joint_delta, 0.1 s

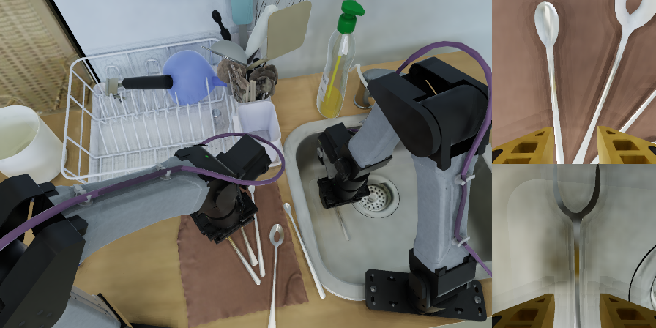R joints 29 121 38 -1 0 9, 259 -203 30, 10 2 -99, 11 -99 -1, 27. L joints -37 93 53 -45 0 -77, 174 50 192, 5 -7 -100, 42 -90 8, 26. Camera -74 21 882, 48 -2 -88, -14 -99 -5

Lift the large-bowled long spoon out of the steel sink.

R500500500500500500499 L500503500496500501499
